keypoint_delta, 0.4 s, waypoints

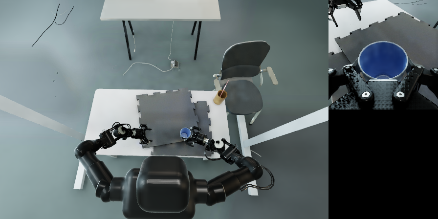R 135 1130 272, -77 47 43, 49 0 87, 78. L -112 1172 266, 73 68 5, -10 3 99, 87. Camera 1303, -1 93 38, 100 1 0

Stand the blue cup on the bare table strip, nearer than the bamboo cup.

R610510486530502591580501534 L493491517417556490423558500
